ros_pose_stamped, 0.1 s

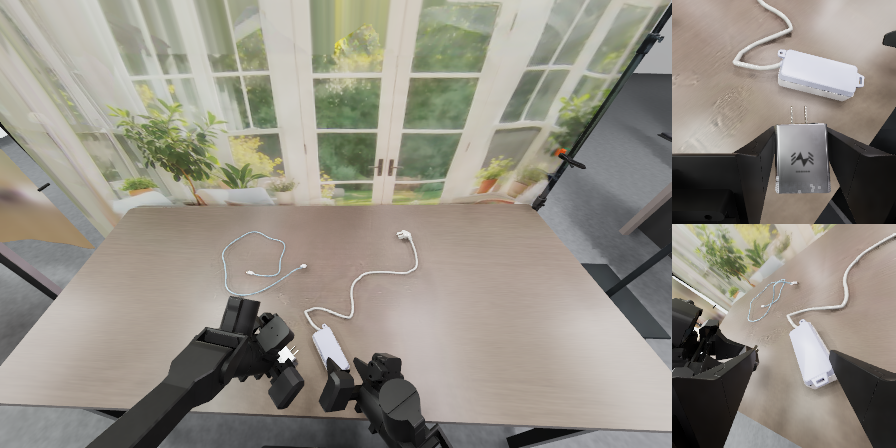R 288 -20 95, 74 55 -39, 24 -75 -61, 72. L 306 107 67, 34 -43 -84, -72 -69 6, 39. Camera 92 -4 693, 72 2 -70, 4 -100 1
right_pose: {position: {x: 0.2879, y: -0.0198, z: 0.0954}, orientation: {x: -0.832, y: 0.037, z: -0.430, w: 0.350}}
right_gripper: {position: 0.0722}
left_pose: {position: {x: 0.3056, y: 0.1073, z: 0.0666}, orientation: {x: 0.883, y: -0.371, z: 0.250, w: 0.140}}
left_gripper: {position: 0.0385}

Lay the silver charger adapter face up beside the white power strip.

right_pose: {position: {x: 0.2936, y: -0.0148, z: 0.0848}, orientation: {x: -0.844, y: -0.026, z: -0.453, w: 0.286}}
right_gripper: {position: 0.0721}
left_pose: {position: {x: 0.3073, y: 0.1177, z: 0.0590}, orientation: {x: 0.855, y: -0.453, z: 0.222, w: 0.121}}
left_gripper: {position: 0.0257}
